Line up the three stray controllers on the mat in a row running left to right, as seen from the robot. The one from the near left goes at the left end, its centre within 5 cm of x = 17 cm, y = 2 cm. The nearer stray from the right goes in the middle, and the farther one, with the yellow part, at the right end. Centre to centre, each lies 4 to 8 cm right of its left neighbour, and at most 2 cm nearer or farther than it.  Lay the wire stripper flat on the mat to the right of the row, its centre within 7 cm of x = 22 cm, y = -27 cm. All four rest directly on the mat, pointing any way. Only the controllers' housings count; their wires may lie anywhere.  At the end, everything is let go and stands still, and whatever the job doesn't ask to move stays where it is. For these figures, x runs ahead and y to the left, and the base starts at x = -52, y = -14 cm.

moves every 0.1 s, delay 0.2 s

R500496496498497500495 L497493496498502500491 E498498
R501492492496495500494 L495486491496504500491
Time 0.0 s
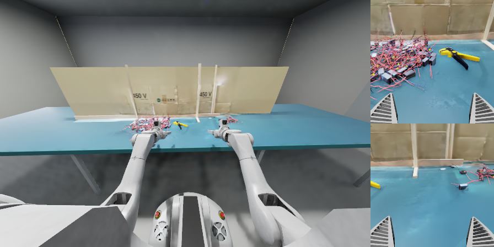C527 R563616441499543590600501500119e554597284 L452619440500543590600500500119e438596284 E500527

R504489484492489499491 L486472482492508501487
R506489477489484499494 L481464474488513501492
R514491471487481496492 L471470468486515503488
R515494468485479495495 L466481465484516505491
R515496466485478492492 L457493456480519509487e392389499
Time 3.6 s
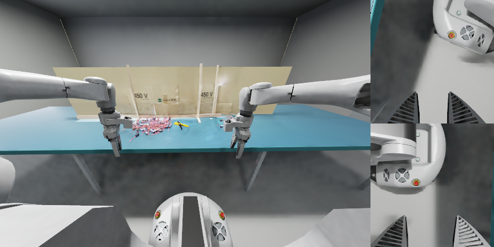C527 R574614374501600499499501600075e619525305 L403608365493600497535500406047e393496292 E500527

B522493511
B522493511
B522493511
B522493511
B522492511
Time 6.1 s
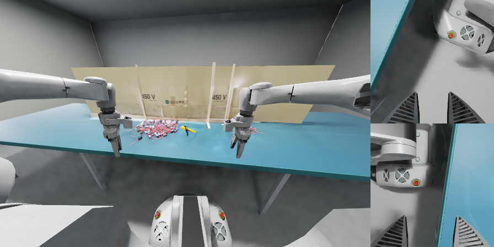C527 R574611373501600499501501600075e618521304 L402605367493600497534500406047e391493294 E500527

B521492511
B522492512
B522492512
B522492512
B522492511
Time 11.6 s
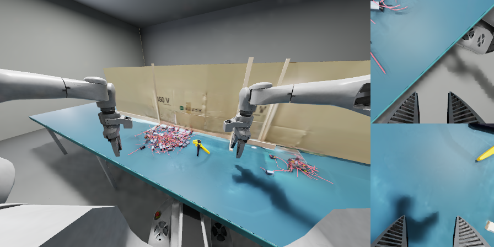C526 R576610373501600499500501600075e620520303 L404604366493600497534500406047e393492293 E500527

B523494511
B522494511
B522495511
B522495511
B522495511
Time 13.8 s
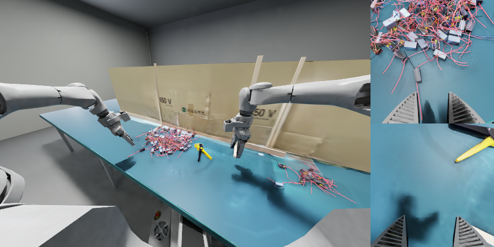C527 R574606369501600499501501600075e617517299 L408610399534589531566501425047e390500294 E500527

L499539515505493494500
L499527503502497498500
L500511502
L500504500
hold
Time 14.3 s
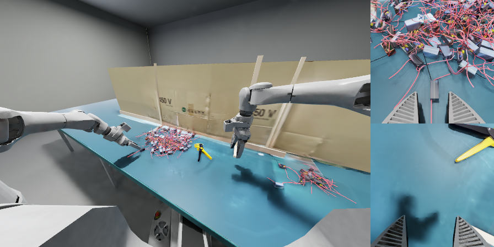C527 R574606369501600499501501600075e617517299 L407625406538582543574501433047e391512298 E500527

hold
L505501505
L510502509
L512511511
L512520510499501500500
L508521506
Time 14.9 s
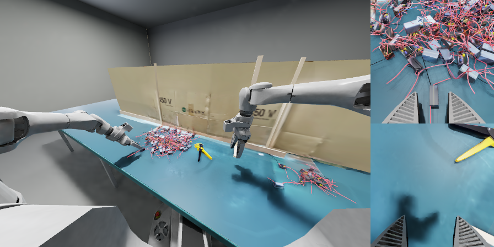C527 R574606369501600499501501600075e617517299 L410626409539581544574501433047e392513299 E500527

L505519501
L502513499
L501508499
L501504500500500500460
L501502499500500500460
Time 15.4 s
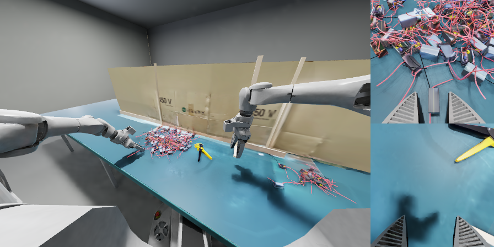C527 R574606369501600499501501600075e617517299 L412634411539582543574500433047e396517305 E500527

L501501500500500499475
L501500500500500499485
L501501500500500500485
L501501499500500500485
L501494499
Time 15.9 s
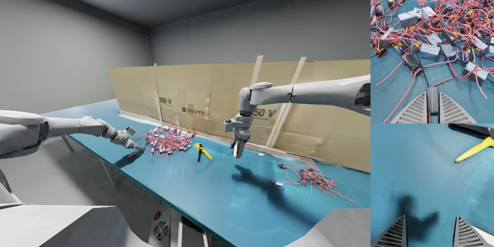C527 R574606369501600499501501600075e617517299 L412635411539581543574500433016e396517304 E500527

L501487499
L499476500
L498470500
L497472500
L497478500
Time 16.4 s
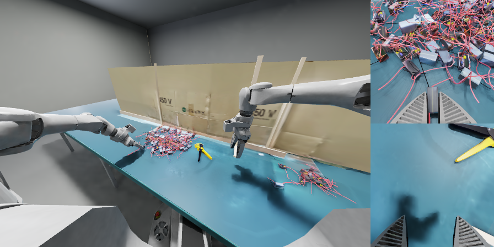C527 R574606369501600499501501600075e617517299 L413627411539581543574500433016e395514303 E500527

L498489499
L498497499
L498501498
L498501499
L498501499
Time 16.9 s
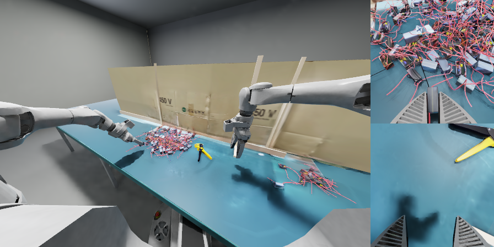C527 R574606369501600499501501600075e617517299 L413621411539581543574500433016e392510299 E500527

L498501499
L498500499
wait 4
L504497493
L509494486500499500490
L519493473500497500490
L529493462500496500490
L541495456500496499490
L548496455500496499490
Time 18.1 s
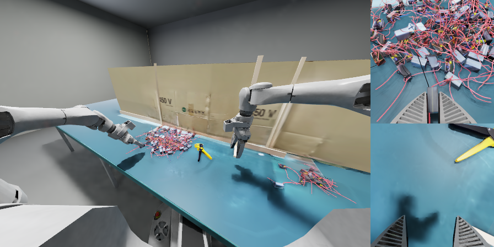C527 R574606369501600499501501600075e617517299 L420620400537582544576500435016e387508291 E500527

L554498459500496500490
L558498464500496500490
L563499471500496500490
L566500477500496500490
L573501485500497500490
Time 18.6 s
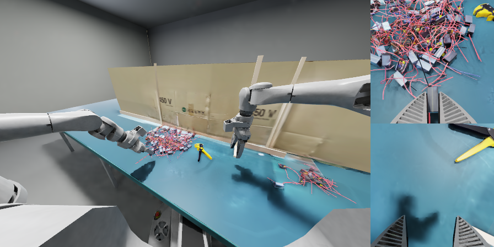C526 R574609372501600499500501600075e618520303 L447622384533582548582500443016e383510283 E500527

L578502491500498499490
L577512497500498499490e529515551
L574522501500498500490e536524554
L556536495
L540533497498500499490
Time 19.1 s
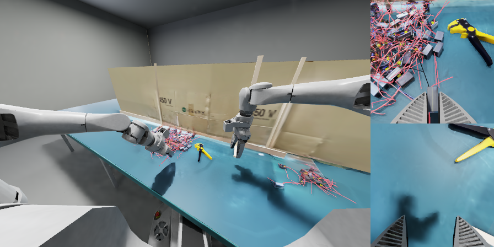C526 R574609372501600499500501600075e618520303 L483625382529581551586501449016e392513299 E500527

L519525500
L507520499
L502513500
L502509500
L502505500500499500522
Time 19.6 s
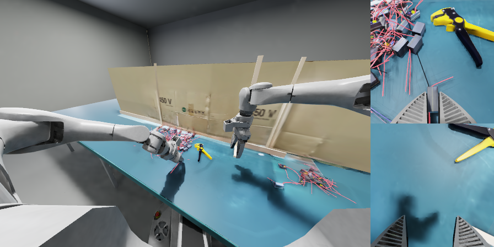C526 R574609372501600499500501600075e618520303 L492636381529582550586500449016e401521310 E500527

L501502500500499500522
L501501500500500500518
hold
hold
hold
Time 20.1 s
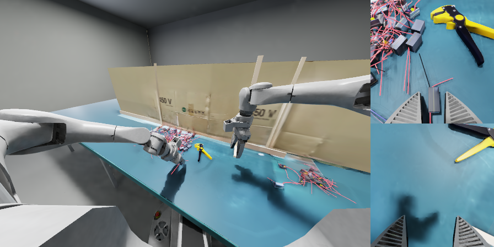C526 R574609372501600499500501600075e618520304 L492637381529582550586500449037e401521310 E500527

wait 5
R496500503500504501500 L500493500
R492500506500508502500 L500487500
R483500514500516505500 L495470500
R476501519500523507500e484497517 L491458500
R471503523501529508500e481501519 L476450499499500502500
R470500529503532508500 L464448496497501503500
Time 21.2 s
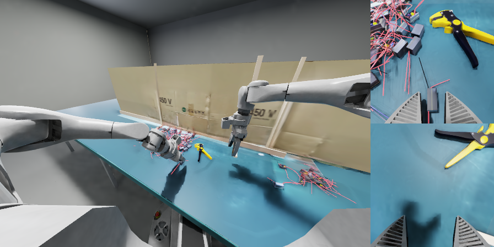C526 R566609377493600500522502598075e614521308 L492628380530582549586499449037e398516307 E500527

R468503526504532508500 L450453494496501504500
R470510520503533507500 L440462491495501504500
R471515517502533506500 L436477490494501504500e478491464
R466504531507538506500e482504512 L434488491494501505500
R460509538509545507500e486511508 L432501486492501505500
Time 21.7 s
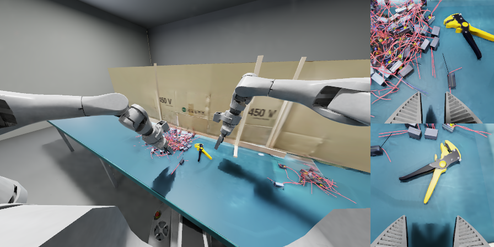C526 R552609389483598512562501578075e605526315 L471610376526587541585499447037e389505294 E500527

R453518543511552507500e487519506 L433499487493501505500
R458535541510555506500e486529504 L433498488494501505500
R468553534508557505500e483538504 L434498486493501505500
R484555521503550502500e484534503 L435498486493500505500
R498553505499539500500e486527503 L436498486493500505500
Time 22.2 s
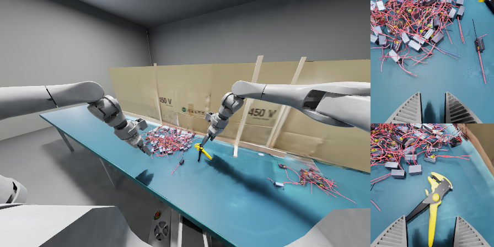C526 R533613406479591535587501549075e601530317 L435609369519594528582500443037e383504281 E500527

R504536496497522499500e492513502 L444498487494500504500
R499513496499505500500 L453498488495500503500
L469498493497500502500
L482497497
Re500492502 L491498499
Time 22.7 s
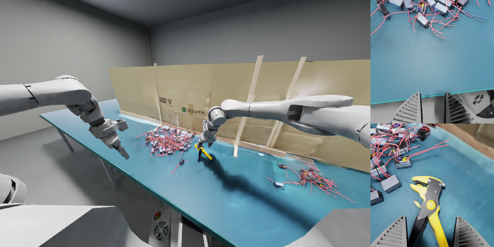C526 R532627407492592539599501517075e597536318 L409609363513598518582500442037e381504276 E500527

Re500492502 L496498501
R497495503 L499498501
R498499500 L499498501
L499498501
L499498501
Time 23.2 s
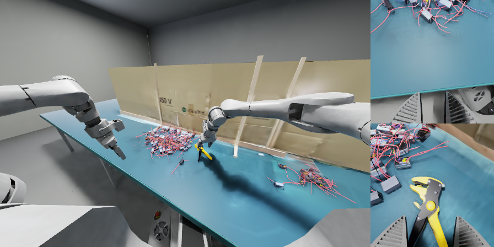C526 R532627407492591540599501517075e598535318 L407609363513598518582500442037e381504275 E500527

hold
hold
hold
hold
hold
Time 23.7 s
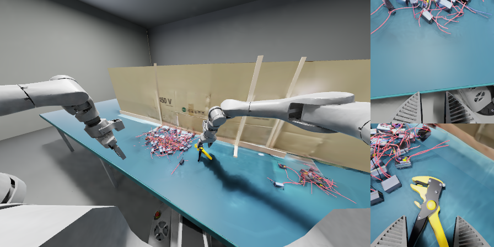C526 R532627407492592539599501517075e597535319 L407609363513598518582500442037e381504274 E500527

R498506502
R495512505500499500500
R498520504
R501525500
R502523499
R501519499e497503501
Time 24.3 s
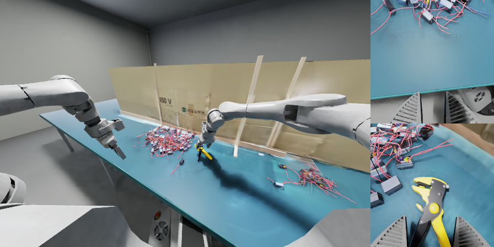C526 R530633409491591539598502518075e595536319 L407608363513598518582500442037e381504274 E500527

R502514499e498499501
R500504503
R500500503500500500495
R501500501500500500495
R502501500500500499489
